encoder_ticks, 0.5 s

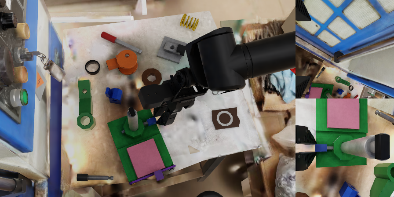R joints -65 -72 79 -126 -54 60 22, 381 -229 40, 12 28 -95, 92 -40 0, 16. L joints 136 39 -172 -118 -164 69 48, 265 234 528, 54 -9 -84, -16 -99 0, 108. Camera 169 35 1039, 26 -26 -93, -71 -71 0
1314,1224,2946,617,1430,2731,2300,16,3597,2488,94,701,183,2833,2594,108

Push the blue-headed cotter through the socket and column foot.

1317,1244,2946,625,1427,2728,2287,3,3597,2488,94,701,183,2833,2594,108
